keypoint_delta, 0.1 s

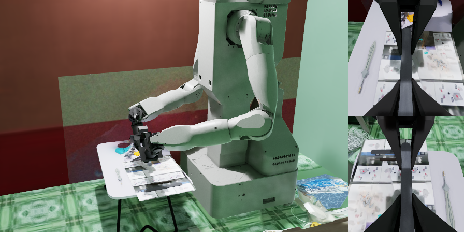R -150 819 1716, 24 70 -67, -94 0 -34, 18. L -127 820 1651, -24 71 66, 94 0 34, 18. Camera 926, 0 34 94, 100 0 0

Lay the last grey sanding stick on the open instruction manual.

R500500500521500507479500493 L500500500495500498505500502
